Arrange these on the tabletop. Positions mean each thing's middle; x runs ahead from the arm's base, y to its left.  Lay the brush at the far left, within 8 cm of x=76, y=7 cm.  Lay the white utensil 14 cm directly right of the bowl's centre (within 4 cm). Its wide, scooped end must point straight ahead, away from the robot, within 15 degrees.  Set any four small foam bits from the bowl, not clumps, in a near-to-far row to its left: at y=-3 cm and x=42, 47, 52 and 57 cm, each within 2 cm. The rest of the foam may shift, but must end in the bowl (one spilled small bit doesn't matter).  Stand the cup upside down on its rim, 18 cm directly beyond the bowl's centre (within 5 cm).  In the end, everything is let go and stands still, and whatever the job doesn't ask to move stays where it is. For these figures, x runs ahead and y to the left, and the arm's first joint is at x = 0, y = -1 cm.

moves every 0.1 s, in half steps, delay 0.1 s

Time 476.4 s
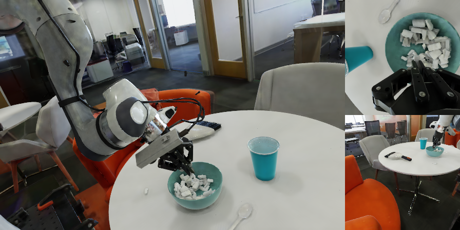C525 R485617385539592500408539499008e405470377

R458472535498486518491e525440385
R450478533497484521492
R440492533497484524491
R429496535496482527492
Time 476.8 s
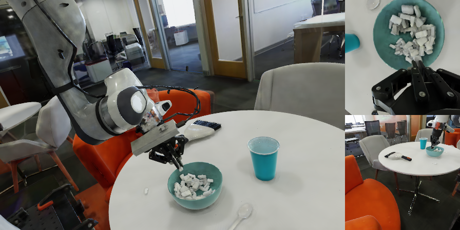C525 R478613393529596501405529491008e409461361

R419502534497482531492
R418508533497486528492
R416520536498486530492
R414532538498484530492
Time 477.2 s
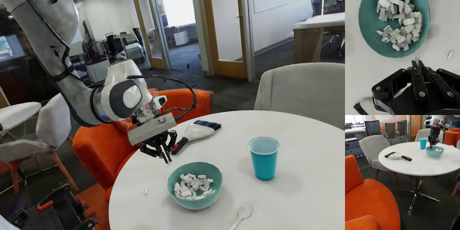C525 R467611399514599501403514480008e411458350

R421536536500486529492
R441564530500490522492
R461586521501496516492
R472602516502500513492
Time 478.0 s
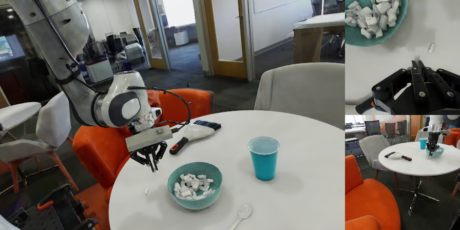C525 R455622403499600500404499472008e417464350

R506568516
R506562516
R504556514
R504554514
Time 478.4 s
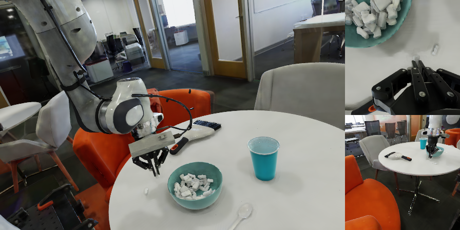C525 R455627404499600500404499471008e420468353

R504554514
R502554513
R502552513
R501546512
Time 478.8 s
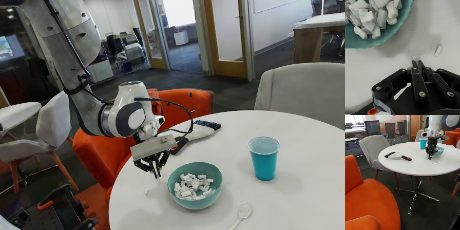C525 R455630404499600500404499471008e422469354

R502540511
R502536511503504498514
R502534511503504498509
R501534509502504499509
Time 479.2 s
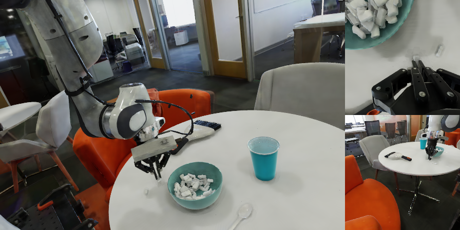C525 R456631404499600500404499471016e422470355

R501534509
R501534509
R498534508
R498534508
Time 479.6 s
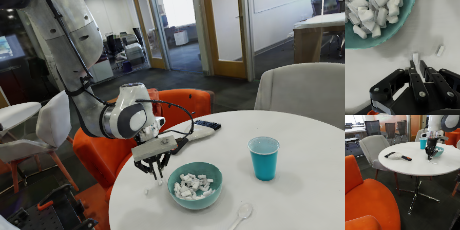C525 R456631404499600501404499471017e422471355

R497532507
R500528507503506498500
R502524506503506498500
R501522504
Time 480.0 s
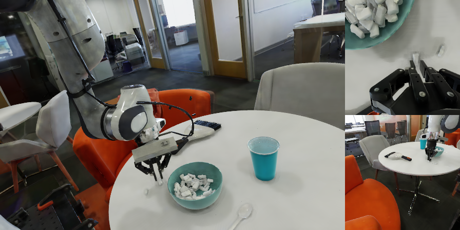C525 R456633405499600501404499471017e423472355

R499520506
R499520506
R499520506
R499520506
R499520506
R499520506
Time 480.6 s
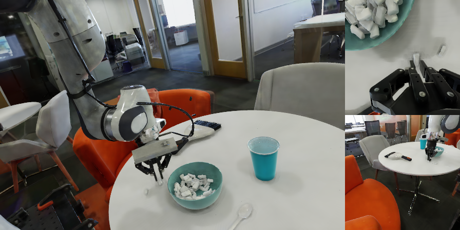C525 R456633405499600501404499472017e423472356

R499516503
R499508503
R501504502
R503500501
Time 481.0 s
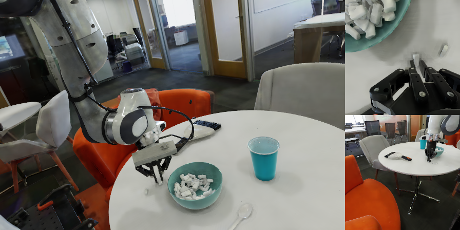C525 R455635405499600502404500473017e424474357

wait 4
R500478500
R500456500
R503418498
R502384492
R523374463495492496512
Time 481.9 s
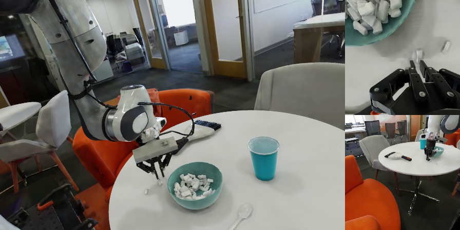C525 R457631408501600504404502473017e423471355

R543374435493484490512
R555410420491480487510
R556444415491478487500
R554472419489478488500
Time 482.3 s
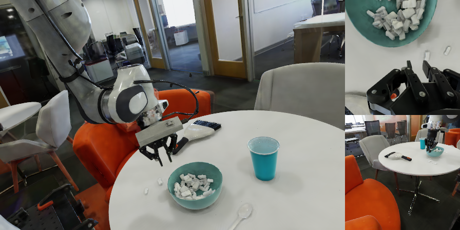C525 R467616403508600504406509468029e417463347

R532488440490482492500
R539492447493482490500
R554490452495480489500
R571488448494478484500
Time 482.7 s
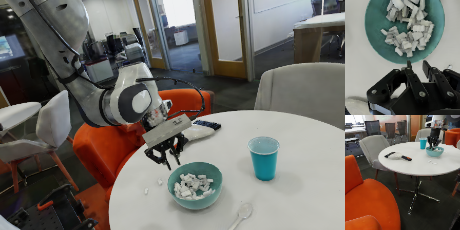C525 R475615394513599501409512460029e417461345

R556490461497484488500
R558502464497484488500
R561512465495482489500
R566520466495480489500
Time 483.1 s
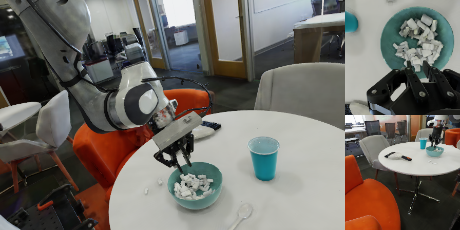C525 R485614386521598500414519453029e418462344

R551518476497484492500
R541530485497488495500
R532538493498492497500
R528542498498492497500
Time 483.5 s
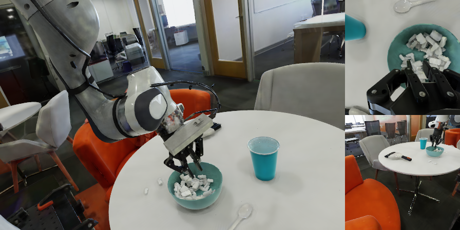C525 R492617382525597499417521448029e421466345

R524540501499494498500
R522534500
R519528499
R517524501
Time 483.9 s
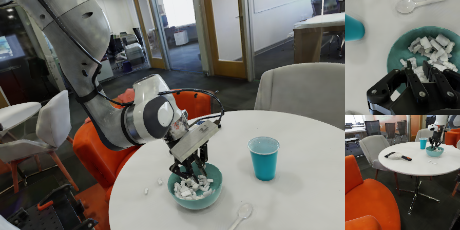C525 R494622381525597499419521446029e424469347

R513522501
R511520502
R509520503
R509514503
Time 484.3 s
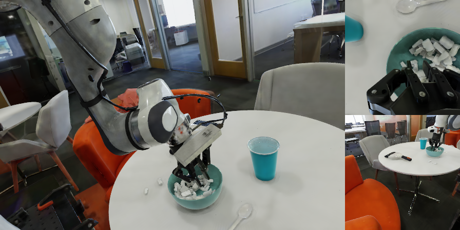C525 R495625381525597499419521445029e426472348

R507510503
R507504503
R506502501
R506500501
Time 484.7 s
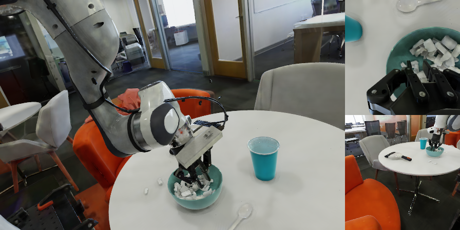C525 R496626381525597499419521445029e427473348

R503500501
R503502501
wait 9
R504512499
R507522500
R507524500
R507526503
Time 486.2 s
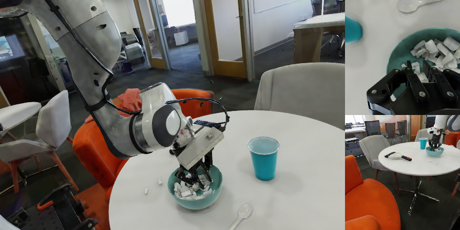C525 R497628381526597499419521446029e428475349

R505524504
R506522506
R505518504
R505518504
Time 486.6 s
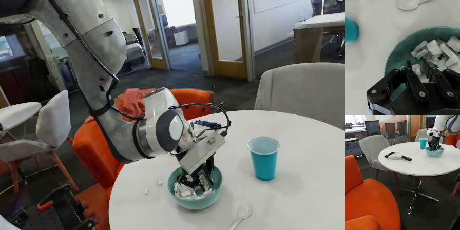C525 R497632382525597499419521446029e430478350

R504516507
R503516508
R502512506
R502508503
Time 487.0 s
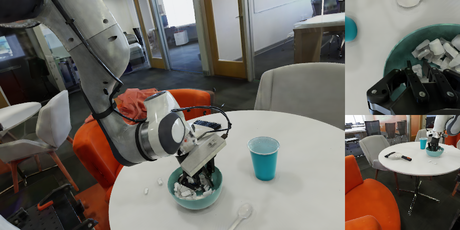C525 R497634382525597499419521446029e430480351

R503504501
hold
hold
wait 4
R500502500500500500471
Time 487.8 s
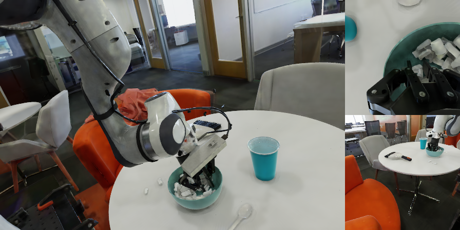C525 R498634382526597499419521446029e431480352

R500502500500500500471
R500502500500500500473
R500500500500500500480
R500500500500500500480
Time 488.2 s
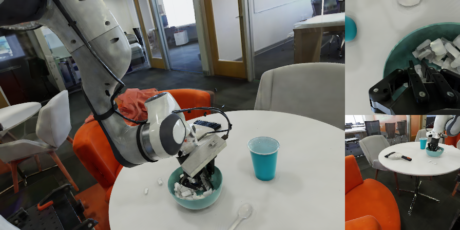C525 R498634382526597499419521446021e430480352

R500500500500500500480
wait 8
R496484501
R491466501
R484438501
R474412500
R465396497
R455392487
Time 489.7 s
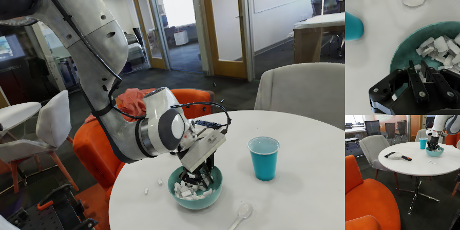C525 R498628385527596502419524446021e428476350

R455406479495500503490
R456422477493500504490
R458446477494500506490
R463466481494500506490
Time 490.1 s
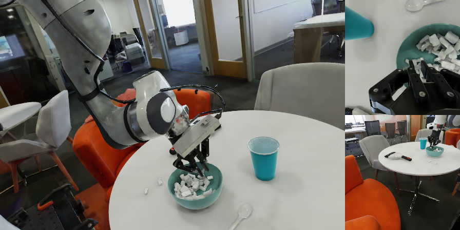C525 R497618385529596502419525446021e423469347

R468478481494500506490
R473484482494500506490
R476486482493500504490
R477484484493498504490
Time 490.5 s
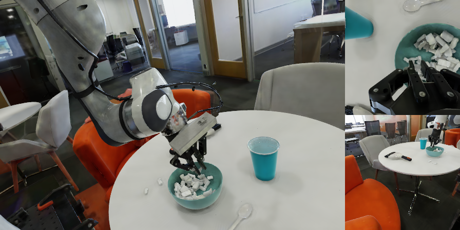C525 R495616385528596502419525447021e422467346

R479484483493498504490
R480484484493498504490
R480484484493500504490
R480484484493500504490
R480484484493500504490
R480484484493500504490
R480484484493500504490
R482484488
R486486490
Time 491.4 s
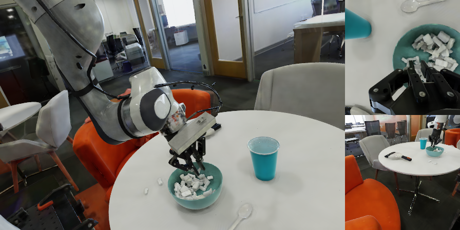C525 R494616384527596500419523446021e421466346

R491490494
R495496496
hold
R500504500
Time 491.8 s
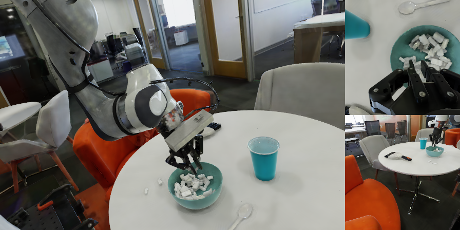C525 R492614383526596499419521446021e419464345

R503504501
R504504502
R504504502
R504504502
R504504502
R504504502
R504504502
R489504517499498503490
R474502534497498507490
R456500553497498509490
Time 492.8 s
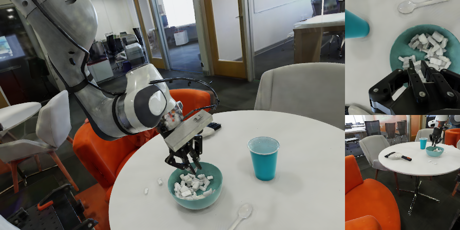C525 R491614384525597499419520445020e419464345

R443498566493496512490
R446496560494496509490
R446492560492496510490
R443492559492496510490
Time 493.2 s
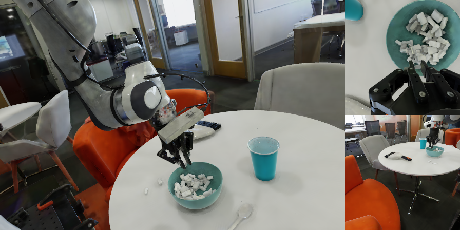C525 R483614393519598497419514444020e418463347

R439492564491496511490
R458492545493498507490
R460498548494498506490
R459504551493498507490
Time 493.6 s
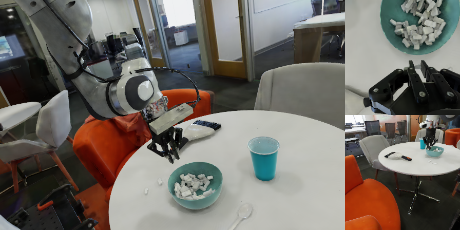C525 R474614402514599494419507442020e416462350

R454510561492498510490
R464538555493498507490
R481564544496498505490
R495586529
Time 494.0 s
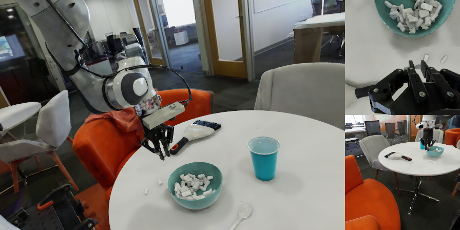C525 R465615409509599490420501439020e415463353

R509576518
R520572513
R526562514
R526558514503502493490
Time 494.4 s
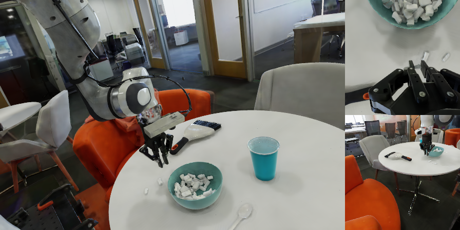C525 R463623409505599488420497440020e419468357

R524554515503502493490
R523548516503502493490
R523542516503500493490
R523540516504500492490
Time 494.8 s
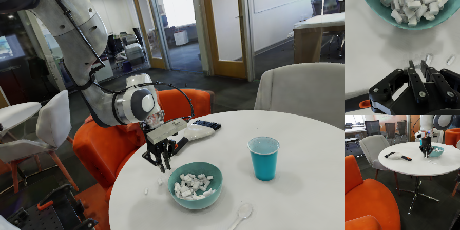C525 R463629409505599487420496440020e422472359

R523538516504500492490
R522538514504502492490
R520536513504502495490
R522530514504502495490
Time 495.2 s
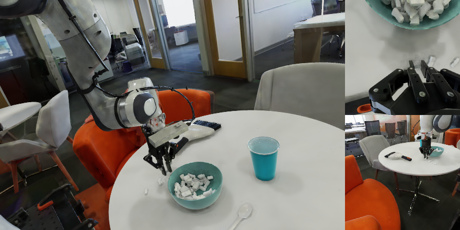C525 R464632409505599487420496440020e423474360

R520526516504500492490
R519522514504500492514
R518520512504500492509
R518518512503502493509
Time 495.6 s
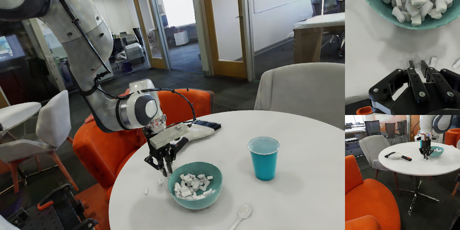C525 R464633409505599488420497440027e424475360

R516518513503502493500
R516518513504502495500
R516518513504500495500
R516518513504500495500
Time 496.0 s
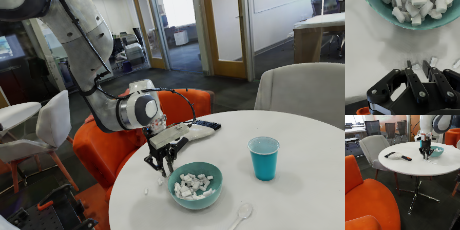C525 R464633409505599488420497440029e424475360

R516518513504500495500
R516518513504500495500
R516518513504500495500
R515516512503502493500
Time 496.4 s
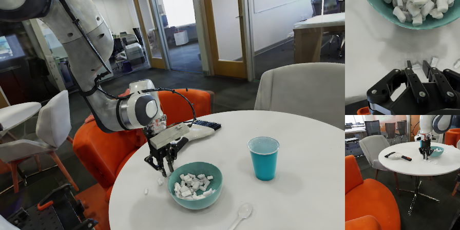C525 R465633409506599488420497440029e424476361

R510512508
R506508506
R503502505
R504498502
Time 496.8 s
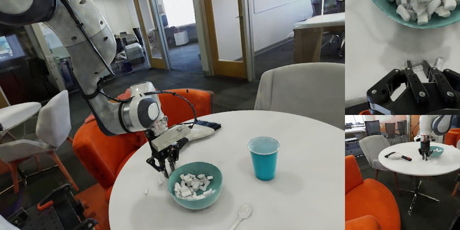C525 R466635410507599489420499440029e424478362

hold
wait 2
R499474503
R497452507
R496410508
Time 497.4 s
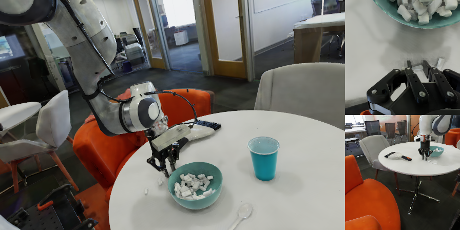C525 R467635411508599489420500440029e424477362

R492374506500500500500
R505376475499498503486
R520392443499494503486
R531416420499492503488
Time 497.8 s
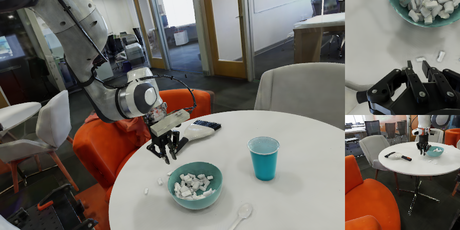C525 R471620414511599493420504440017e420470357

R537450411501490504500
R538472412501490504500
R539486421503490505500
R526490445505490504500
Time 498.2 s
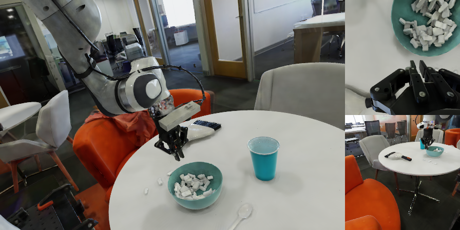C525 R480615403512599493422505437015e419466350

R521494455507492503500
R517498465507492503500
R514502467505494504500
R512504471505494504500
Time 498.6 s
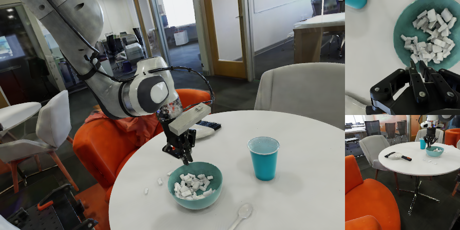C525 R486615395513599495424507435015e421466345

R511506476505496504500
R504506485505496504500
R502506489503496505500
R503508491
